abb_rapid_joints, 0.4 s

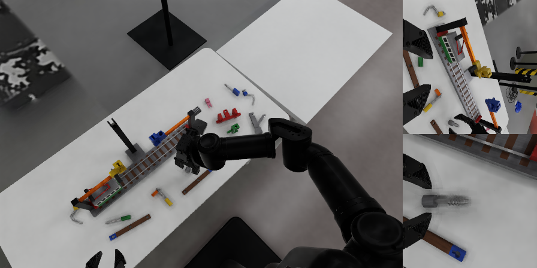R joints 130 -148 -105 -80 -161 -24 -71, 478 -138 25, -3 10 -99, -94 -35 -1, 40. L joints -42 104 -70 -142 81 10 8, 394 227 270, 67 -49 -56, -59 -81 1, 38. Camera 242 6 1053, 28 -27 -92, -69 -72 0
T_ROB_R: MoveAbsJ [129.5,-147.7,-105.4,-80.1,-160.8,-24.0,-71.3], vmax, fine, tool0;
T_ROB_R: g_MoveTo 39.7;
T_ROB_L: MoveAbsJ [-41.9,103.7,-70.5,-142.4,81.2,9.8,7.9], vmax, fine, tool0;
T_ROB_L: g_MoveTo 38.0;

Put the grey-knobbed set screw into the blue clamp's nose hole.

T_ROB_R: MoveAbsJ [130.0,-148.1,-105.7,-79.3,-160.6,-24.0,-71.1], vmax, fine, tool0;
T_ROB_R: g_MoveTo 0.0;
T_ROB_L: g_MoveTo 38.2;
